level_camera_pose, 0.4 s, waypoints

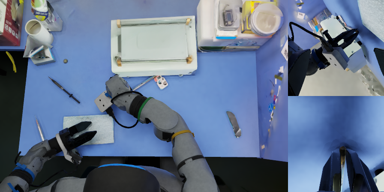R -85 839 151, 5 100 4, -56 -1 83, 7. L -190 782 32, 86 21 46, -40 83 38, 82. Camera 852, -2 98 17, 100 2 0
R479710288505600504444499583007 L453695258586521546460583538082

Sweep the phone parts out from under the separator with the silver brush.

R479707284505600502461500592000 L453695258586520546460583538082
